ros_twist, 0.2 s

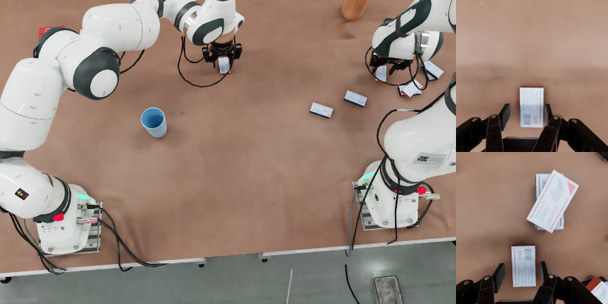R 416 -612 27, 1 0 -100, -23 -97 0, 58. L 497 -21 24, -1 1 -100, 5 -100 -1, 59. Camera -277 4 1184, 34 -2 -94, -8 -100 -1

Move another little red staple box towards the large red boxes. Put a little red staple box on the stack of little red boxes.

right_twist: {linear: {x: 0.000, y: -0.001, z: -0.002}, angular: {x: 0.00, y: 0.00, z: 0.00}}
right_gripper: {position: 0.058}
left_twist: {linear: {x: 0.000, y: 0.001, z: -0.002}, angular: {x: 0.00, y: 0.00, z: 0.00}}
left_gripper: {position: 0.058}
